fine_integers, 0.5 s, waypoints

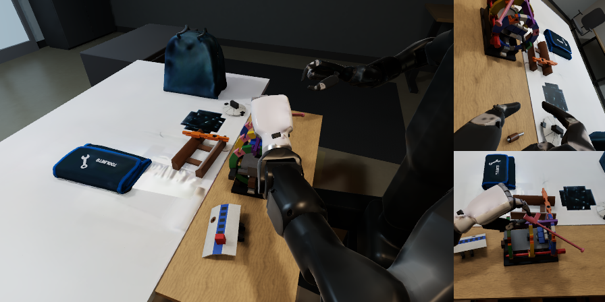R 364 -260 181, 58 67 -46, 72 -15 68, 26, tips 9 92 176, 9 138 189, -6 89 119, -24 94 123, -44 99 121. L 399 39 225, 19 -81 -55, 24 -50 83, 14, tips -13 105 175, -12 145 178, 3 103 116, 23 104 115, 41 111 118. Camera 312 608 570, 28 -72 -63, -93 -36 0
36390,-26038,18109,17313,20396,16321,2572,903,9187,17602,919,13828,18874,-582,8914,11872,-2410,9407,12343,-4385,9858,12142,39938,3940,22532,21189,3734,662,1416,-1323,10547,17468,-1213,14484,17750,340,10344,11618,2256,10382,11527,4063,11145,11777

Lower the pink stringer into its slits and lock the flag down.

36393,-26041,18102,17324,20405,16298,3040,908,9263,17580,921,13777,18862,-581,8916,11867,-2408,9410,12327,-4384,9858,12139,44955,10729,20826,17143,8814,-1504,0,-1324,10531,17472,-1213,14486,17751,340,10345,11617,2256,10382,11526,4063,11145,11775
